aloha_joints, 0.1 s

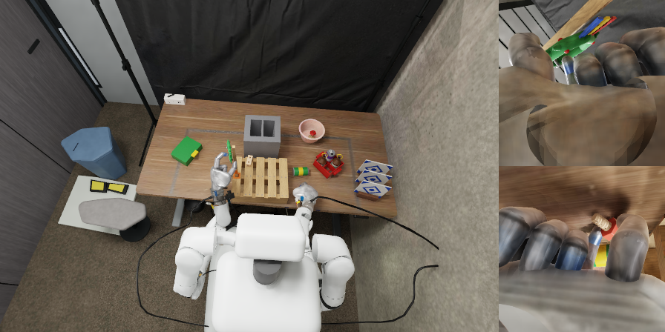R joints -89 -7 -15 -121 -70 -37 5, 427 -204 12, 39 31 -87, -62 79 0, 24, tips -47 -153 218, -49 -198 219, -19 -163 136, 2 -167 131, 22 -172 125. L joints 85 12 13 -109 21 -35 43, 421 156 327, 67 -67 32, 66 74 16, 41, tips -44 138 216, -46 199 218, -11 152 137, 10 155 132, 31 158 127. Camera -179 42 1379, 48 2 -88, 6 -100 1
[1.480, 0.209, 0.228, -1.906, 0.364, -0.614, 0.748, 0.42, -0.044, 0.138, 0.216, -0.046, 0.199, 0.218, -0.011, 0.152, 0.137, 0.010, 0.155, 0.132, 0.031, 0.158, 0.127, -1.548, -0.116, -0.270, -2.107, -1.220, -0.651, 0.094, 0.25, -0.047, -0.153, 0.218, -0.049, -0.198, 0.219, -0.019, -0.163, 0.136, 0.002, -0.167, 0.131, 0.022, -0.172, 0.125]

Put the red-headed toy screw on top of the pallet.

[1.490, 0.216, 0.221, -1.905, 0.359, -0.627, 0.750, 0.45, -0.044, 0.138, 0.216, -0.045, 0.198, 0.218, -0.011, 0.152, 0.137, 0.010, 0.155, 0.132, 0.031, 0.158, 0.127, -1.552, -0.118, -0.274, -2.136, -1.238, -0.663, 0.123, 0.00, -0.047, -0.153, 0.218, -0.049, -0.198, 0.219, -0.019, -0.163, 0.136, 0.002, -0.167, 0.131, 0.022, -0.172, 0.125]
